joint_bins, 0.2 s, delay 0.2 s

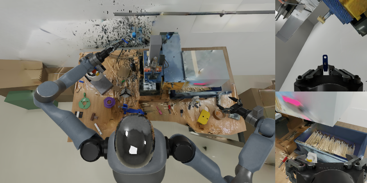R joints -120 39 108 93 37 -24 -76, 294 -572 282, 70 40 -60, 49 -87 -2, 103. L joints 131 46 -72 -79 19 -4 -73, 609 77 513, 30 -84 46, 69 -14 -71, 13. Camera -16 -15 1283, 36 1 -93, -1 -100 -1

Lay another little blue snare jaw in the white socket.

128 128 128 128 128 128 128 255 124 129 131 135 147 125 123 0
